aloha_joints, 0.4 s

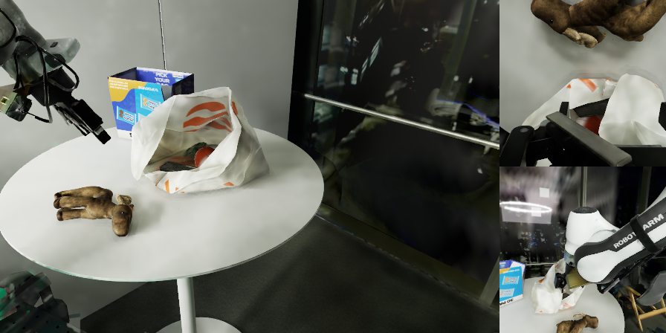R joints -26 -38 60 -151 12 145 40, 429 185 193, 42 -23 -88, 32 94 -10, 88. Camera -59 -393 481, 82 35 -45, 41 -91 3
[-0.462, -0.662, 1.039, -2.630, 0.216, 2.534, 0.692, 1.00]

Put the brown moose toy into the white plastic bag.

[-0.540, -0.683, 1.214, -2.516, 0.310, 2.321, 1.102, 1.00]
